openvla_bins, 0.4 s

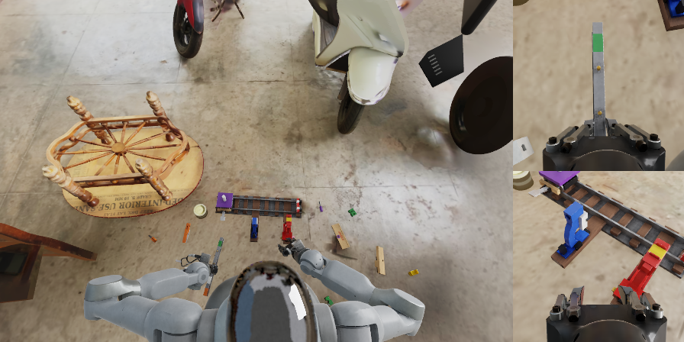R 136 370 1375, -32 -3 95, 82 -51 26, 50. L -228 501 1387, 7 24 97, 97 19 -11, 16. Camera 1541, -1 -47 -88

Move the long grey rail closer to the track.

128 128 128 128 128 128 133 142 129 138 128 130 132 0
